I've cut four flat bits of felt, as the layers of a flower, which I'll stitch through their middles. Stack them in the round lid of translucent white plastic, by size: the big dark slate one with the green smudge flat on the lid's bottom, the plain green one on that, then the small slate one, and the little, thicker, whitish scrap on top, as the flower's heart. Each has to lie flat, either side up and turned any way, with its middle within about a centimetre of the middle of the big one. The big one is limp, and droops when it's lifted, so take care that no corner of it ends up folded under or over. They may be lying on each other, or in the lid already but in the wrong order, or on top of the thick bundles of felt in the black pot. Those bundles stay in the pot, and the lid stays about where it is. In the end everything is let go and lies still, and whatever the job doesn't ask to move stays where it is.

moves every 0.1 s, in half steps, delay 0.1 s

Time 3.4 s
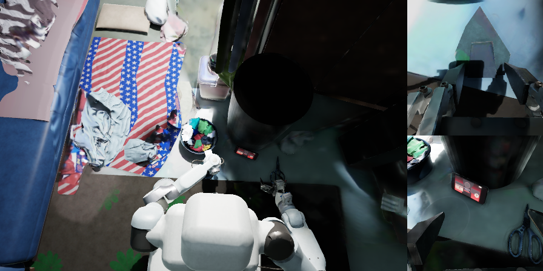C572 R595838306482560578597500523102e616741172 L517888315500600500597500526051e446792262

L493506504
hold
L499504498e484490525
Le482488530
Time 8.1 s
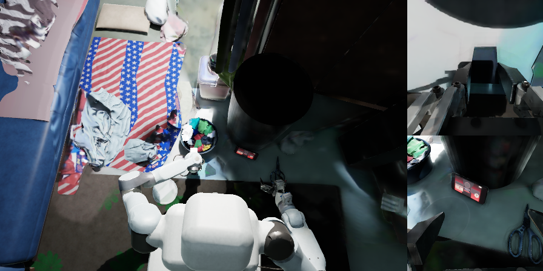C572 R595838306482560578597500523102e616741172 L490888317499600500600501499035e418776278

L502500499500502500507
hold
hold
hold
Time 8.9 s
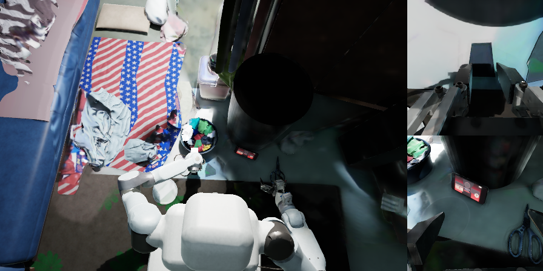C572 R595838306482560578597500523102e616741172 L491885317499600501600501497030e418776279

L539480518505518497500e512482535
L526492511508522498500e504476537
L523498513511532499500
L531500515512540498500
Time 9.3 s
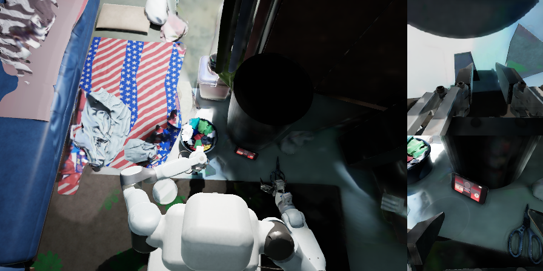C572 R595838306482560578597500523102e616741172 L498882320501600506599500483029e420773284

L533502512512536498500
L530504509511530499500e513474541
L527510508506522499500e520472546
L526512518504514500500
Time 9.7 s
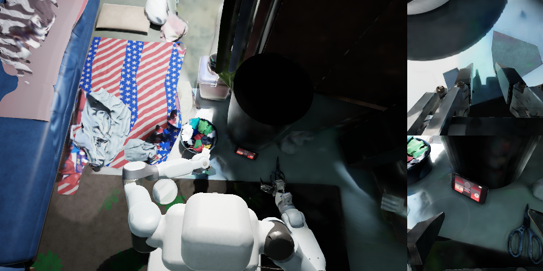C572 R595838306482560578597500523102e616741172 L504883322505599513592500460029e422770290

L520514516503506501500
L520516512503504501500
L511510508e519488522
L501504502e509484520
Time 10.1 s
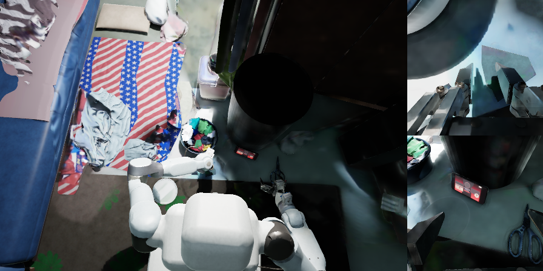C572 R595838306482560578597500523102e616741172 L509885324507599514589501455029e427769294

L493500508
L496500502
hold
hold
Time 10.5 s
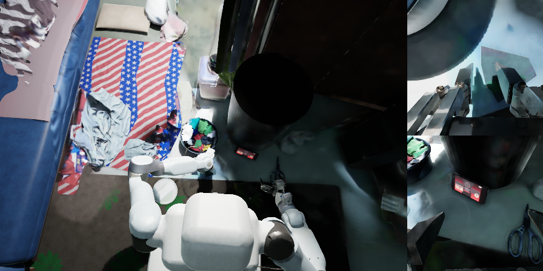C572 R595838306482560578597500523102e616741172 L509886324506599515589501455029e428767296

L499506503
L498512505
L500514504498498501500
L500514500e515488519
L501514497e516484521
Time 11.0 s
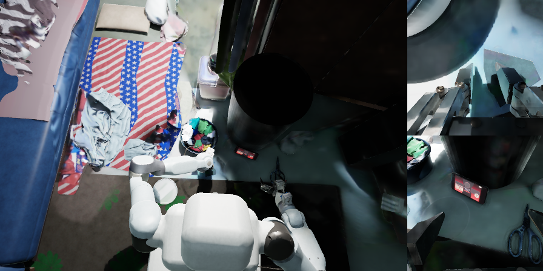C572 R595838306482560578597500523102e616741172 L509888325506599514590501456029e429767296

L497510506
L497506504
L501504502
L503504501
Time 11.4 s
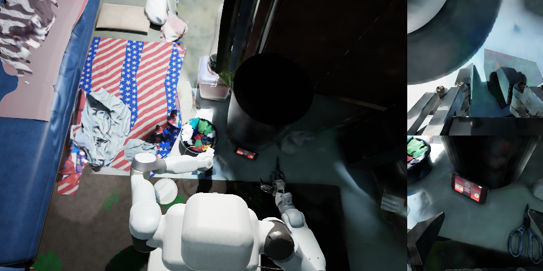C572 R595838306482560578597500523102e616741172 L509889325506599514590501456029e431765299

L502504499e508486516
L502504499e509484518
hold
L500504500
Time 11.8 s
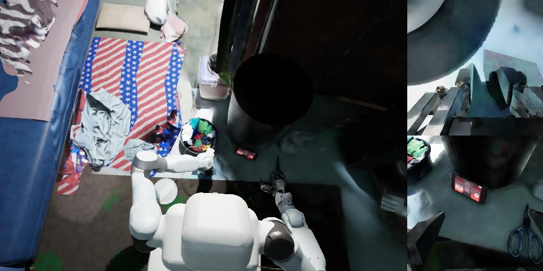C572 R595838306482560578597500523102e616741172 L509890325506599514590501456029e432764301

L500500500
hold
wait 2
L500500500500500500471
L500500500500500500472
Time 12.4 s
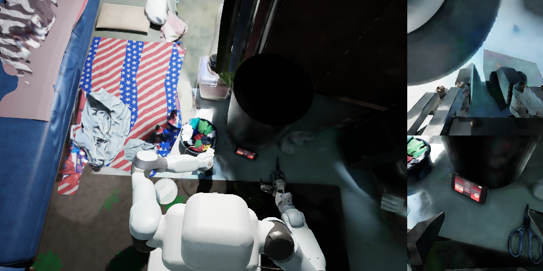C572 R595838306482560578597500523102e616741172 L509890325506599514590501456023e432764301

L500502500500500500482
L500500500500500500492
L500500500500500500492
L500500500500500500492
L500480500
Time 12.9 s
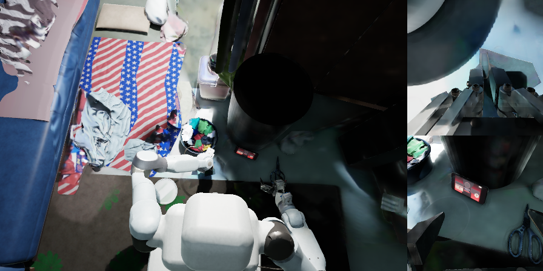C572 R595838306482560578597500523102e616741172 L509890325506599514590501456009e432763301

L500462500
L505424502
L507398501
L511396503
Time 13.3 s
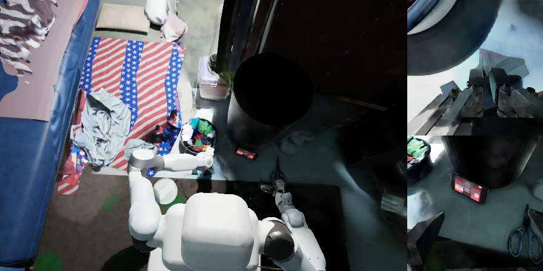C572 R595838306482560578597500523102e616741172 L508880325504599514590502456009e428760302

L510406502
L506446499
L507480501e498484510
L501498497e502490508
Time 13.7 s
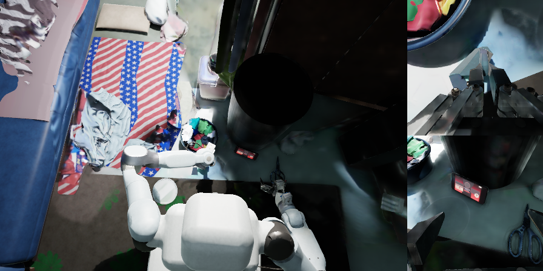C572 R595838306482560578597500523102e616741172 L509866326506599514590501456009e423754304

hold
L504498498
L504498498
hold
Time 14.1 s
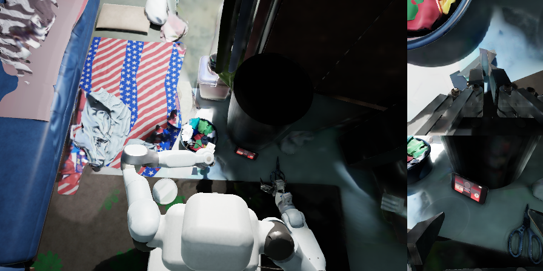C572 R595838306482560578597500523102e616741172 L508866326505599514590501456009e423753305

hold
hold
L493500490500490500492
L485498481500480500492
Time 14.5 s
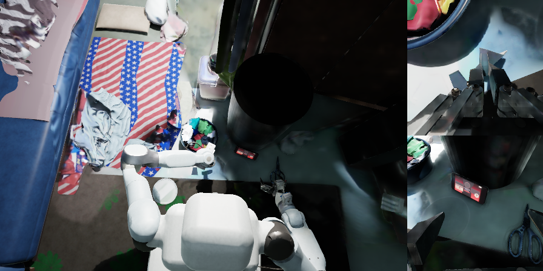C572 R595838306482560578597500523102e616741172 L509865325506599514590501457009e423753305

L468500461500464500492
L457500450500450500492
L453500437497444499492
L454498436497444499492
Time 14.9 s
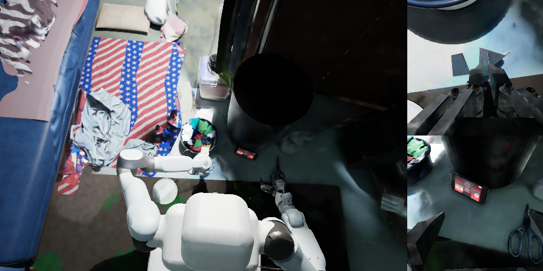C572 R595838306482560578597500523102e616741172 L502865319501599516599502486009e417757299

L453498437497442499492
L453498437497442499492
L452498435497442499492
L452498435499442498492
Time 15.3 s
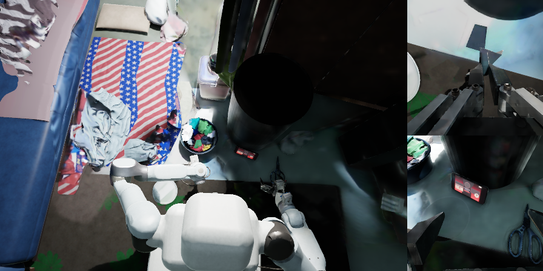C572 R595838306482560578597500523102e616741172 L493864308495599514596501529009e410761290

L452498435500442500492
L451498438498442501492
L454498439497444499492
L451498442497444499492
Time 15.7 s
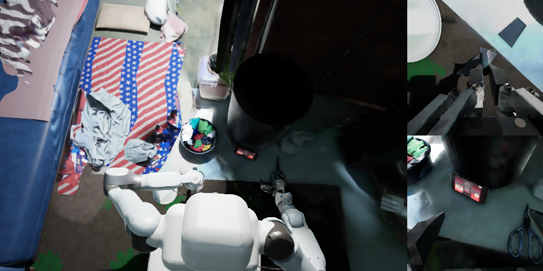C572 R595838306482560578597500523102e616741172 L484864297489599511574501567009e403764279

L458502452497452499492e470532402
L465506464500460500492e483552366
L468512465497472499492
L467514468497484499492
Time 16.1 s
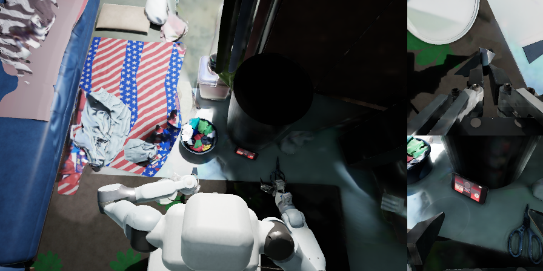C572 R595838306482560578597500523102e616741172 L476864289487599507550501587009e398769262

L448524483500492500492
L433538481
L421546483e470486432
L422548485e478490430
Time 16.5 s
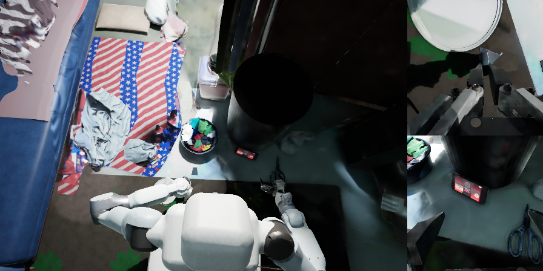C572 R595838306482560578597500523102e616741172 L466870286488599506546500589009e392767251

L424546484
L425544488
L431538489e485486460
L433534488e489488458
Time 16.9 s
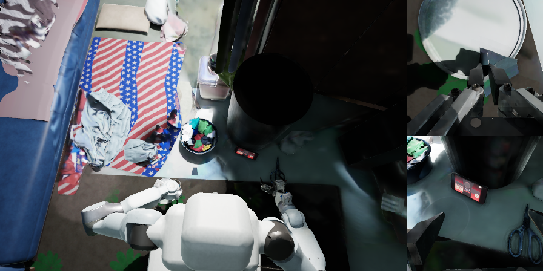C572 R595838306482560578597500523102e616741172 L453878284488599506545500589009e388764241

L434532488
L433532488
L444526489
L454520491
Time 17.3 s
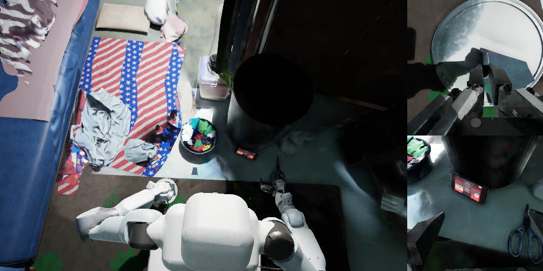C572 R595838306482560578597500523102e616741172 L442884283487599506545500589009e385761236

L477512494e500500484
L486506496e502504487
L495502496
L496500497
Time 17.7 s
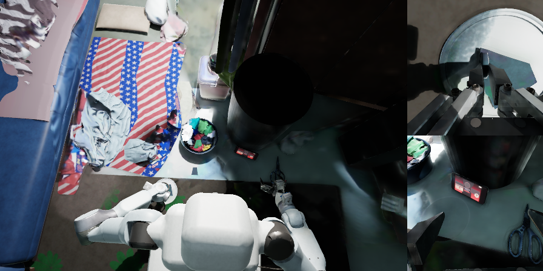C572 R595838306482560578597500523102e616741172 L438886282487599506545501589009e385760234

L497500499
L496500497
L497500499
L497500499
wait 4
L498500501500500500514
L498500501500500500512
L500502500500500500509
hold
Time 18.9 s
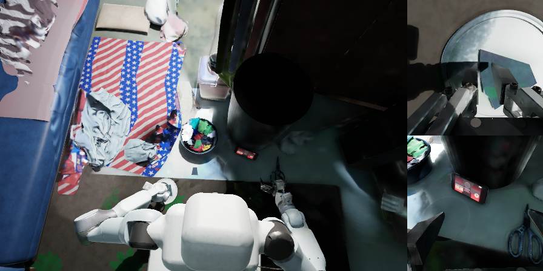C572 R595838306482560578597500523102e616741172 L437886282487599506545501589019e385760234

hold
hold
hold
L505480504500504500540
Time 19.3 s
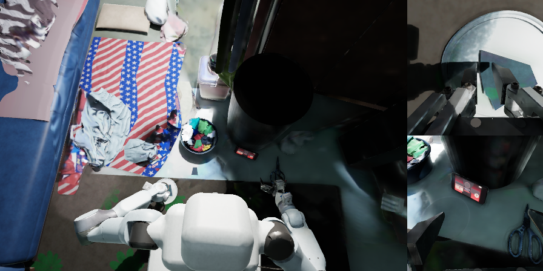C572 R595838306482560578597500523102e616741172 L437887282487599506545501589019e385760234

L506460508500506500540
L527436538497524499530
L548424565497540499511
L569438599501546497500
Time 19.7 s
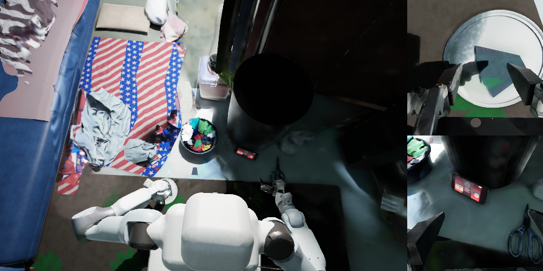C572 R595838306482560578597500523102e616741172 L440878285487599504556504583059e384759238

L578460603498548496500
L582472610496546497500e552554567
L575476614497546499500e558550575
L576478616497546499500
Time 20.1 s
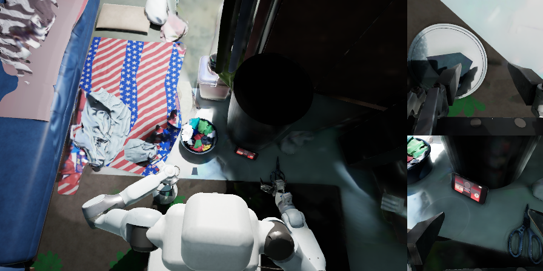C572 R595838306482560578597500523102e616741172 L456870304491599505581505558060e391765251

L570478614497546499500
L573480611497544499500
L570480610496544500500
L572480609496544500500
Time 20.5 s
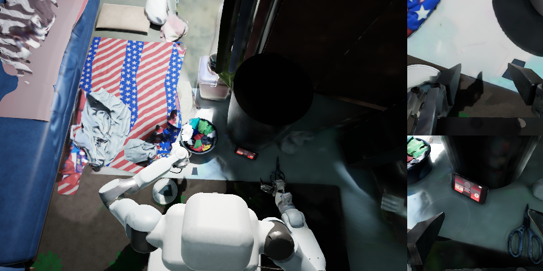C572 R595838306482560578597500523102e616741172 L472866325494600505596505526060e404771269

L569478613497544499500e568474614
L561482601497540499500e562460607
L548482594499536503500
L535492570497528504500
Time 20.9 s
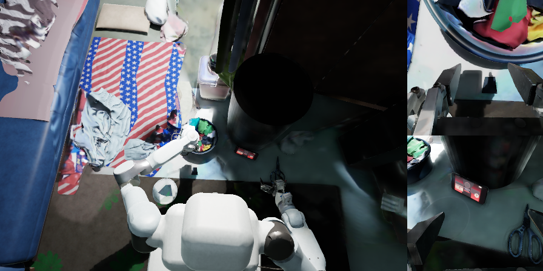C572 R595838306482560578597500523102e616741172 L486862344497600503600503494060e417766290

L526496552498522501500e533402600
L513510554500522504500
L517522561501522506500
L507528544501514506500
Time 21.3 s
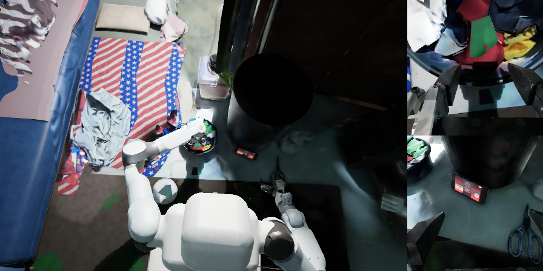C572 R595838306482560578597500523102e616741172 L495863354499600501597501477060e427751308

L487528532504504507500e545470528
L483522511e519488510
L494506506
L498498505
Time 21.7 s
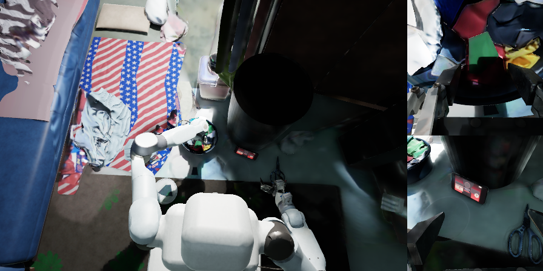C572 R595838306482560578597500523102e616741172 L495867358497600502596504473060e436744315

hold
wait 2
L501506502499500498500
L501512502
L498514501500502500500
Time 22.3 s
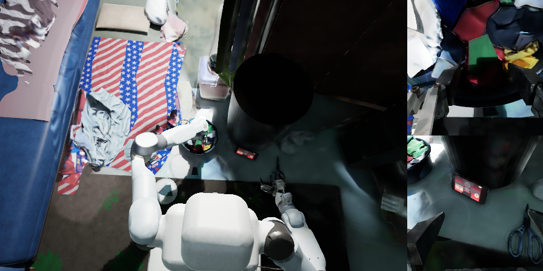C572 R595838306482560578597500523102e616741172 L496867359498600502596503473060e436743315

L499516498499504498500e517484511
L499516498e521478514
L490510507501504502500
L492510506
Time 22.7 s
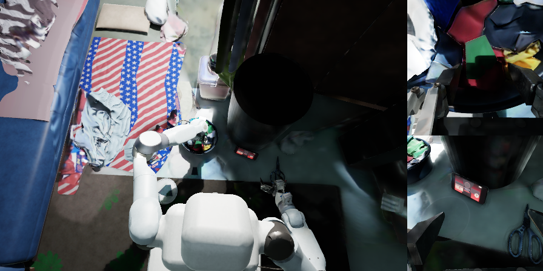C572 R595838306482560578597500523102e616741172 L496870359499600502596501471060e439742316

L497514504500504500500
L499514498e517492507
L498514496e520490507
L494512506500502500500
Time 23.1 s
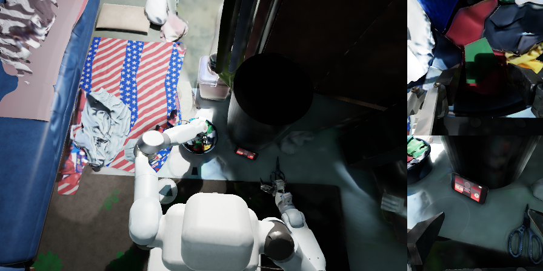C572 R595838306482560578597500523102e616741172 L496873359500600501595500469060e441741317

L494510506
L493508499
L499506494e514490506
L500506496e517488507
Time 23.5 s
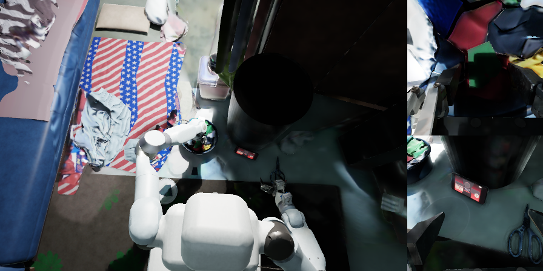C572 R595838306482560578597500523102e616741172 L496874360501600501595500469060e443741317

L496502505
L496502505
L498504501
L501504497
